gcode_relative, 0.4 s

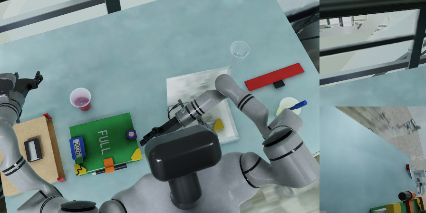R 225 23 76, -17 88 -45, 12 47 87, 47. L 523 328 209, 79 -20 -58, -26 -97 -1, 64. Camera -68 83 1194, 34 -12 -93, -32 -95 0

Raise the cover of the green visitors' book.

T1 G91 G1 X-1.8 Y8.2 Z-8.2 A2.0 B-4.8 C2.3 S45.9
